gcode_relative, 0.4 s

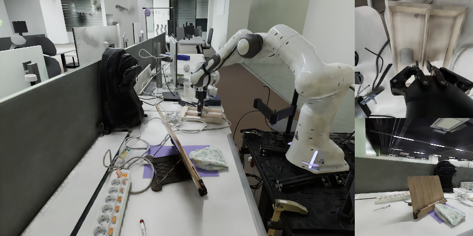R 398 -616 26, 0 0 -100, 18 98 0, 34. Camera 488 801 604, 4 -92 -40, -100 -5 0

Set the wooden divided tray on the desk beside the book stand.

G91 G1 X0.1 Y0.2 Z0.0 A0.0 B0.0 C0.0 S33.8
